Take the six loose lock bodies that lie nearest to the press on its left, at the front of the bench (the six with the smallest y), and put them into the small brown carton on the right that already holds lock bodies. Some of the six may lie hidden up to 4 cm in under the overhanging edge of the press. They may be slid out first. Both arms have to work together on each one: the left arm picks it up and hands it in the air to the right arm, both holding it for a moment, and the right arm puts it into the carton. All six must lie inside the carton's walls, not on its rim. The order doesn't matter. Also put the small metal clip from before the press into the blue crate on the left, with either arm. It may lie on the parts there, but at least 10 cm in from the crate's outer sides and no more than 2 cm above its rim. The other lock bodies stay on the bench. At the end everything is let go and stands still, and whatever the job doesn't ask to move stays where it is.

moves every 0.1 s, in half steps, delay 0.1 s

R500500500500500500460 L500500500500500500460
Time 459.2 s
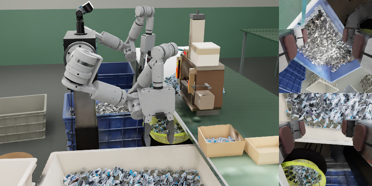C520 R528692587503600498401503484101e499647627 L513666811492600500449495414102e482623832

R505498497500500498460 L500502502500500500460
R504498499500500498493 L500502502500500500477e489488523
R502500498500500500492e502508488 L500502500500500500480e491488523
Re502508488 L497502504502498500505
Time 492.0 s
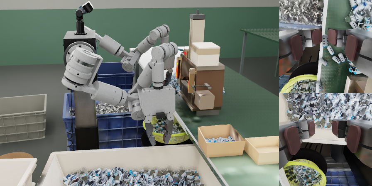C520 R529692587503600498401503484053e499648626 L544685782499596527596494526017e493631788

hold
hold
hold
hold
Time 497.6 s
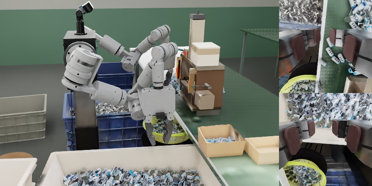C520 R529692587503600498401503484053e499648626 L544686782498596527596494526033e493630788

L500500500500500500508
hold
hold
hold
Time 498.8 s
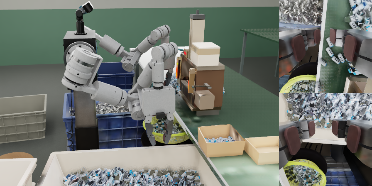C520 R529692587503600498401503484053e499648626 L544686782498596527596494526033e494630788

L500498500500500500508
hold
hold
hold
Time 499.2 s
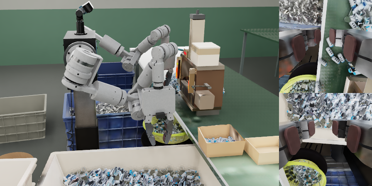C520 R529692587503600498401503484053e499648626 L544686782498596527596494526033e494630788

L500500500500500500506
hold
hold
hold
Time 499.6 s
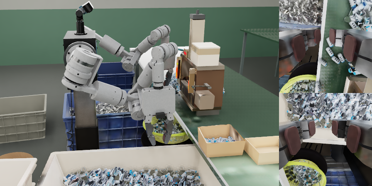C520 R529692587503600498401503484052e499648626 L544686782498596527596494526033e494630788

L500500500500500500507
hold
hold
L500500500500500500505
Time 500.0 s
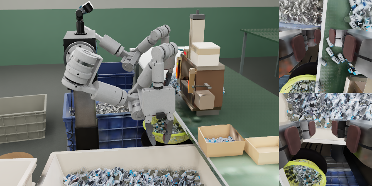C520 R529692587503600498401503484052e499648626 L544686782498596527596494526033e494630788

L500500500500500500507
hold
hold
L500500500500500500506
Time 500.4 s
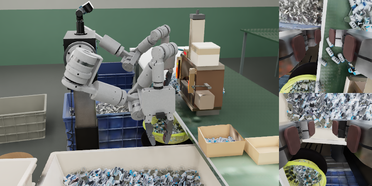C520 R529692587503600498401503484053e499648626 L544686782498596527596494526035e494630788

hold
hold
hold
hold
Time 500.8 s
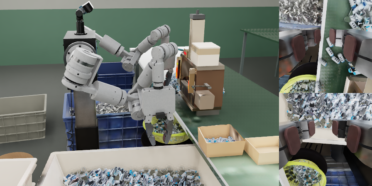C520 R529692587503600498401503484052e499648626 L544686782498596527596494526034e494630788

L500500500500500500506
hold
Le500502500
L500502498500504500500e500502500
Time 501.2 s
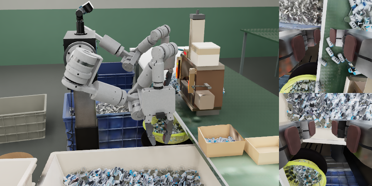C520 R529692587503600498401503484052e499648626 L544686782498596527596494526034e494630788

L501502496498510502507e498504502
L503502494497516504500e498504502
L503502490495520503500e498504502
L501502490495522503500e498508502
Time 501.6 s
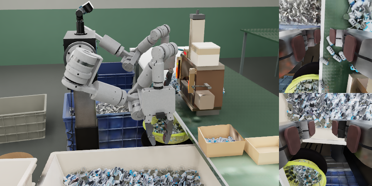C520 R529692587503600498401503484053e499648626 L545685781499597526598496518033e493631788

L504504488495528503507e498508502
L504504486495532503500e496508501
L504504486495534505500e498508502
L504504484493538505500e496508501
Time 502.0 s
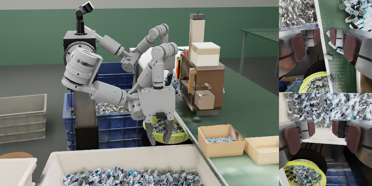C520 R529692587503600498401503484053e499648626 L546685778502597522600499496034e493632788

L504504484493540505506e496510501
L505504482493542503500e496510501
L505502480493544503500e496512501
L505502480495546503500e496510501
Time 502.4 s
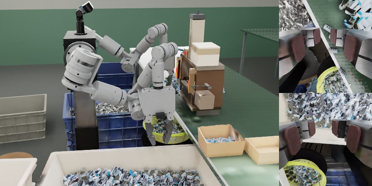C520 R529692587503600498401503484051e499648626 L547686774504599517594502465034e492634788

L505502480496548501508e495512503
L505502480494550501500e493514503
L505502482494550501500e493512503
L505502480496550499500e493512503
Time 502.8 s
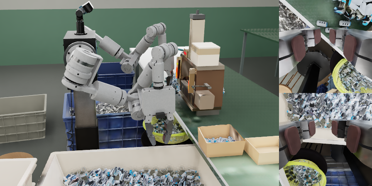C520 R529692587503600498401503484052e499648626 L548686770508599510574501433033e491636788

L505500482496550499506e494512501
L505500482496550497500e494512501
L505498480497550495500e493512503
L505498482497550495500e496510501
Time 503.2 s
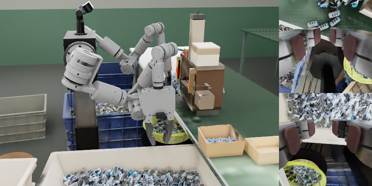C520 R529692587503600498401503484053e499648626 L549686766512599504543499410033e490638789

L506498485499548496508e496510501
L504498484499546496500e496508501
L504496484499546494500e496510501
L504496486499544494500e494510501
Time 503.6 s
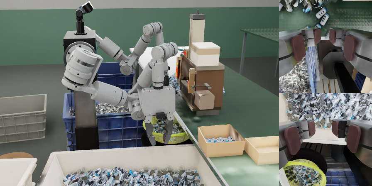C520 R529692587503600498401503484052e499648626 L550686762515599497506496400033e489640789

L504496488499542494506e496508501
L504496488501540494500e496508501
L504496488501536492500e496508501
L503496490501534492500e494510501
